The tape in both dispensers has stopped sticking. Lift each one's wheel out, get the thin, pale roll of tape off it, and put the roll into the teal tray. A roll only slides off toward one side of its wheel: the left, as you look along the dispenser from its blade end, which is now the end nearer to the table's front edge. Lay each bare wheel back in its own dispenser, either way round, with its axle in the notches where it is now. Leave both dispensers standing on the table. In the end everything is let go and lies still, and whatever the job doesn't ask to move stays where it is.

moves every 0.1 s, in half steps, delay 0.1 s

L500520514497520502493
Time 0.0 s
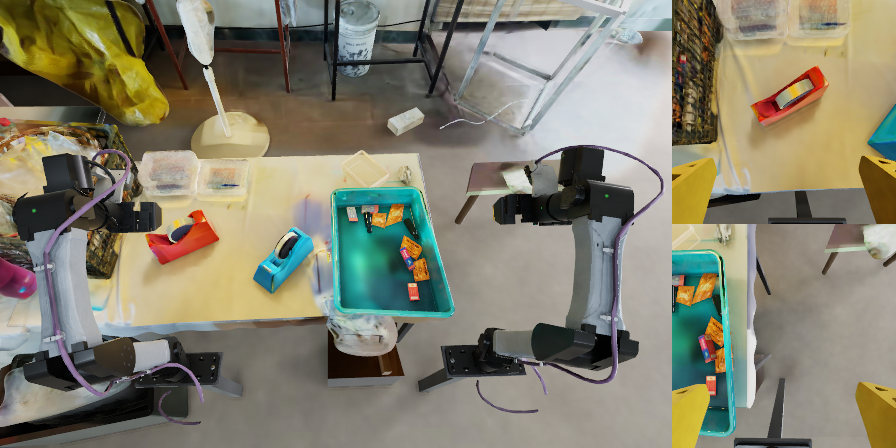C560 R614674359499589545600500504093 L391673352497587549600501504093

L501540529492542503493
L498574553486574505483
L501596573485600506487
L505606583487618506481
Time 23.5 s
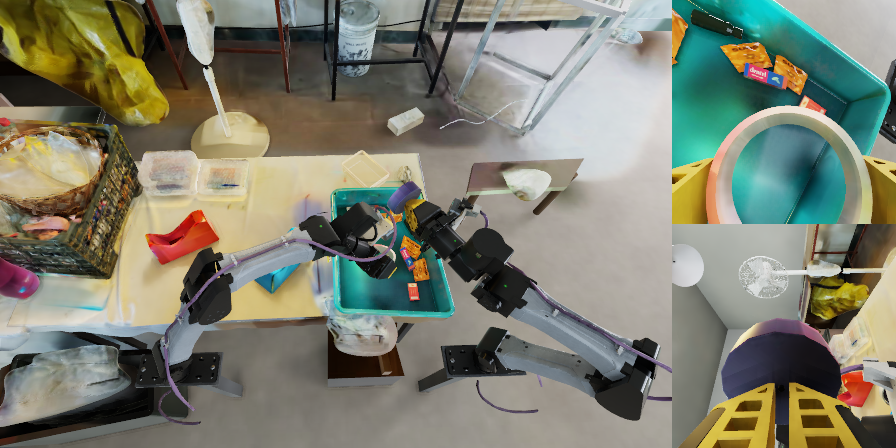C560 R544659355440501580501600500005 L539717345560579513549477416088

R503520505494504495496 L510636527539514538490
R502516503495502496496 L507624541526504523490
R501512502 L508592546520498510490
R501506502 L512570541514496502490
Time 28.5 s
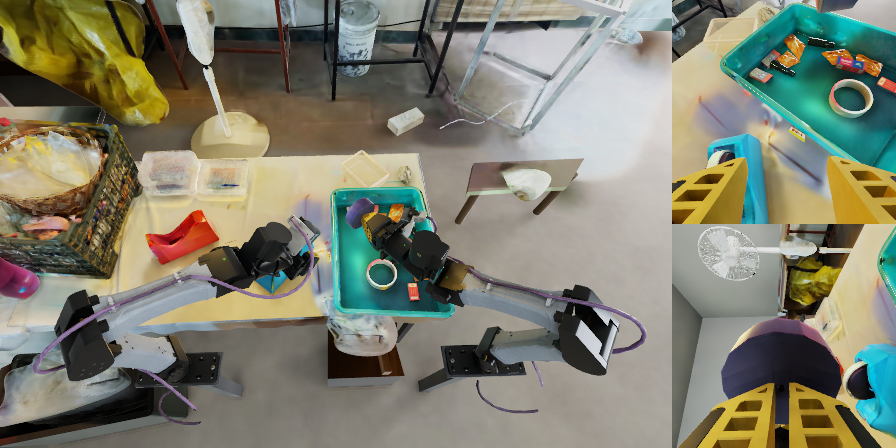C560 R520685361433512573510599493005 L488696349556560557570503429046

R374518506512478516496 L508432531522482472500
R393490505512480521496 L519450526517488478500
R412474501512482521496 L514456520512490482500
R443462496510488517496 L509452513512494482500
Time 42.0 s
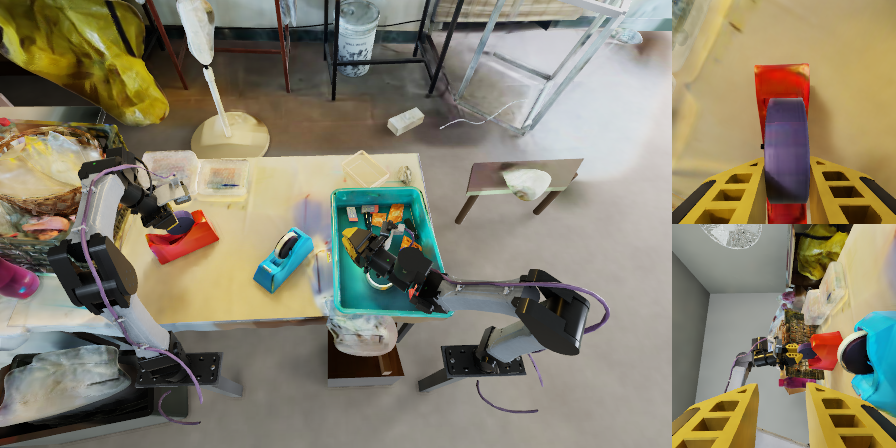C560 R511692354423505563504600498027 L394714374529595514551497414022

L500522503506498501490
L502512499506498501490
L502500496506498501490
L502490496508498501490
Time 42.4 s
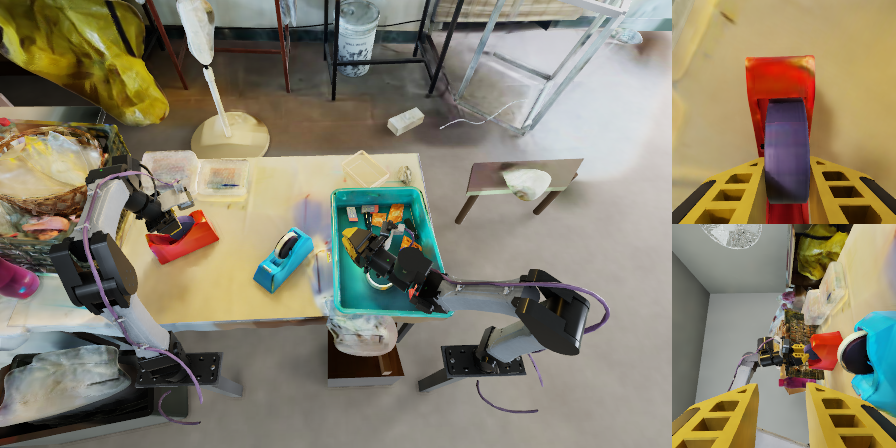C560 R511692354423505563504600498027 L394719374529595513551496414022

L502484496507498500490
L502480496507498500490
L502478496506498501490
L502478496506498501490
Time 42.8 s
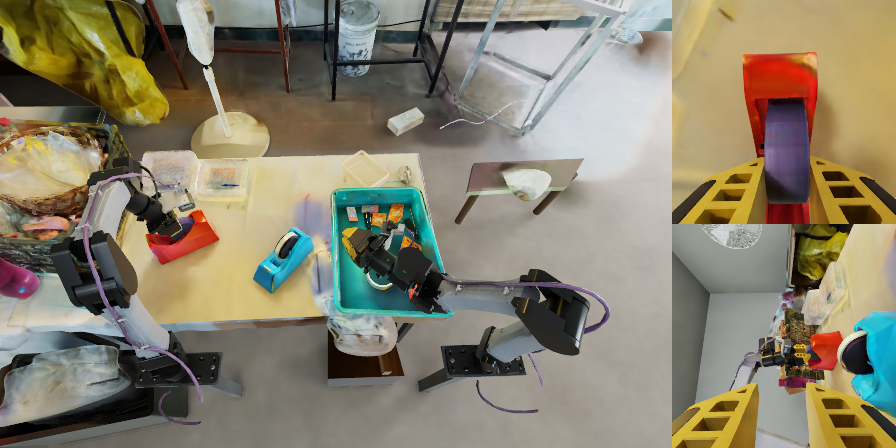C560 R511692354423505563504600498027 L394721374529595513551496414022

L502478496506498501490
L502478496506498501490
L502480496
L503488498
L502496499
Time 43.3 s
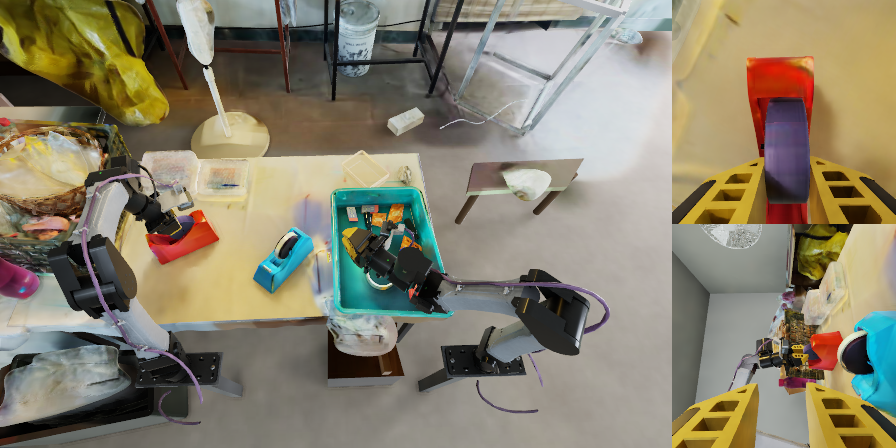C560 R511692354423505563504600498027 L394718374528594516552499414022

hold
L500504497
L500504497
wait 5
L500508500
L498514501
L498518501
L498524501
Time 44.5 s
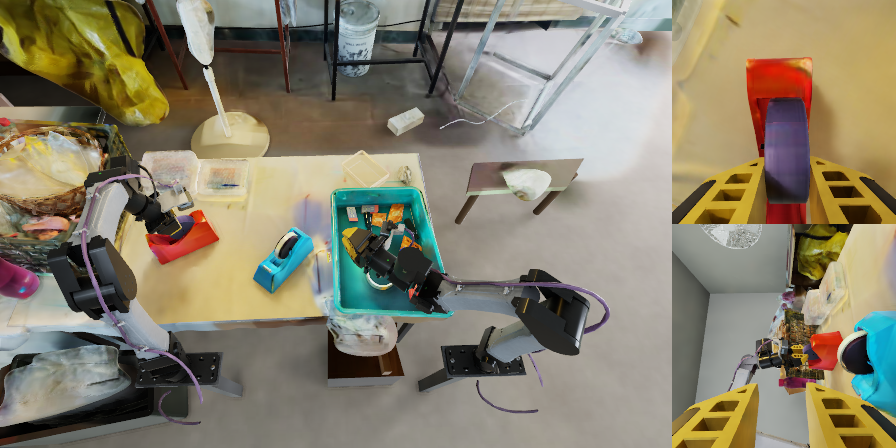C560 R511692354423505563504600498027 L394718373528594517552499415022

L497526500
L499526498
L498524497
L498524494
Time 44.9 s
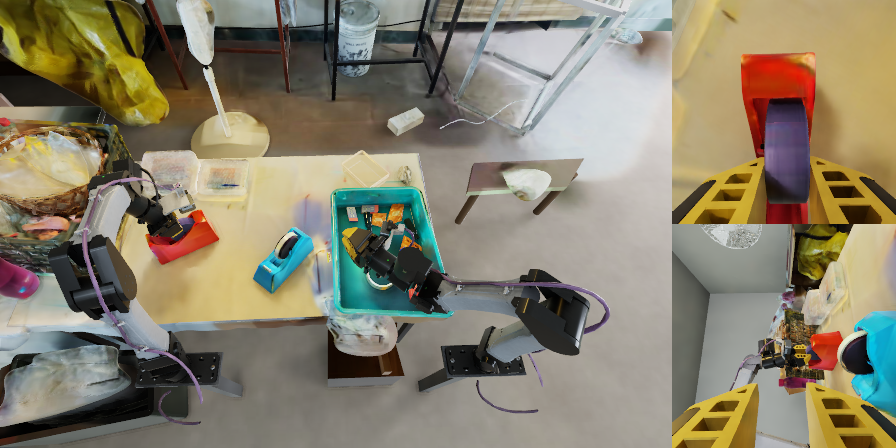C560 R511692354423505563504600498027 L394721373528594517552500415022

L499530488
L500532486
L500528483
L499534481493502497490
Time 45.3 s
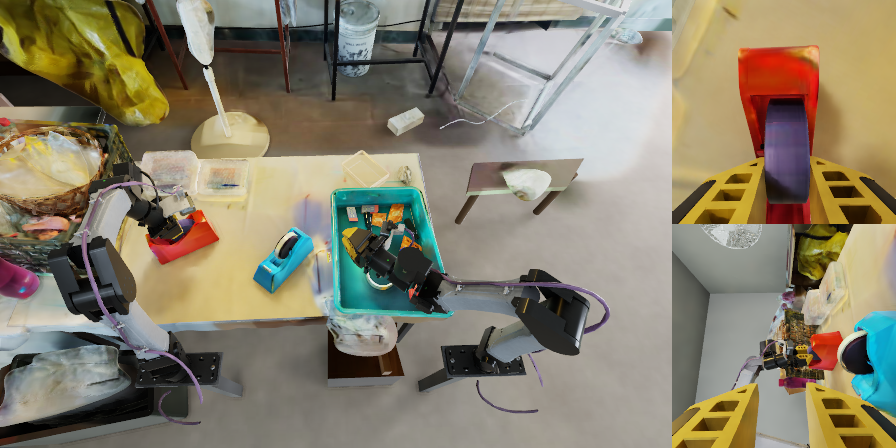C560 R511692354423505563504600498027 L394723373528594520552503415022

L499534481493502497490
L499534481490502497490
L499534481489502498490
L499534481487500499490
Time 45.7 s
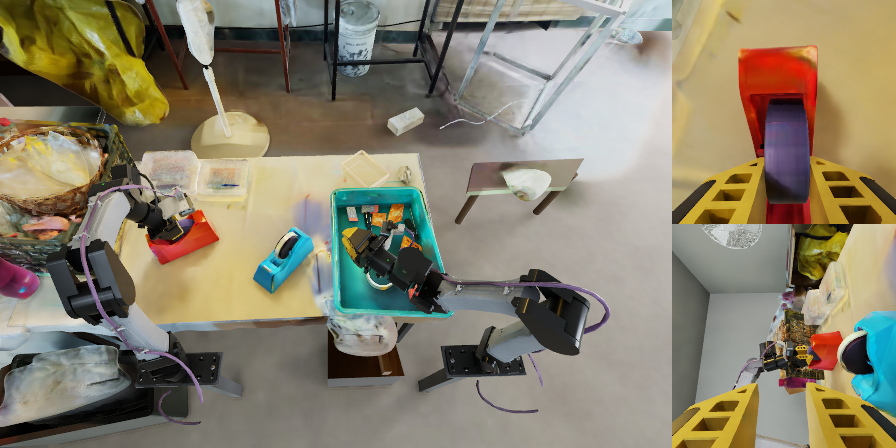C560 R511692354423505563504600498027 L394723373528593522552504415022

L499534481487500499490
L499534481487500499490
L499534481487502499490
L499534481487502499490
L499536481483500497490
L499538481482500496490
L499540481479500495490
L500542480478500493490
L500544480475500493490
L499546478475500493490
L501546477475500493490
L501548477477500495490
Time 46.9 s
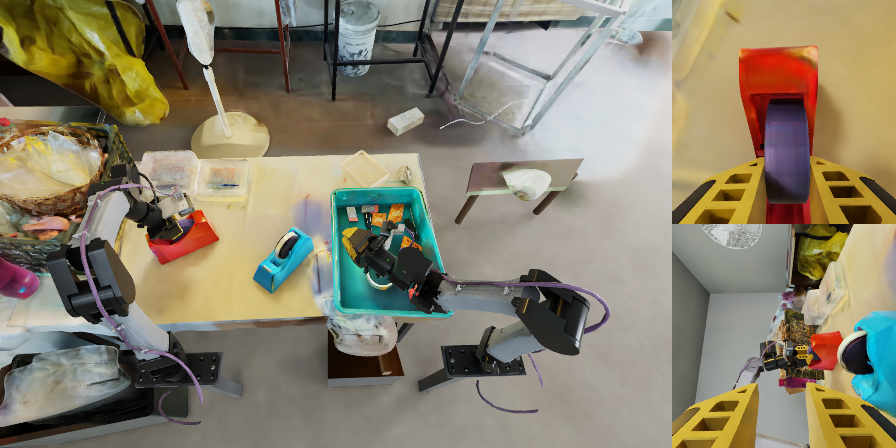C560 R511692354423505563504600498027 L394723373530593521552503415022

L501548477477500495490
L499548478478500496490
L499548478478500496490
L499548478478500496490
L499548478478500496490
L499548478478500496490
L499548478478500496490
L499548478478500496490
L499526488483500500520
L499506498490500503520
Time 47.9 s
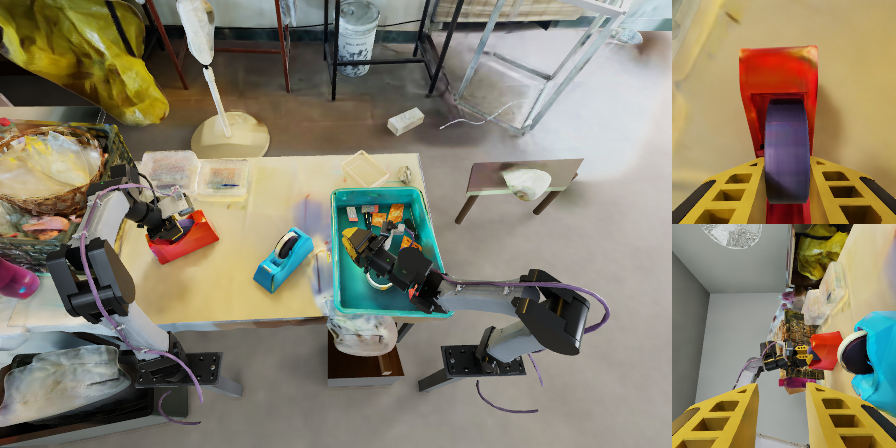C560 R511692354423505563504600498027 L394723373530593521552502415024

L499502498491500504515
L497492507496500505500
L489468505496500505500
L482444503496498505500
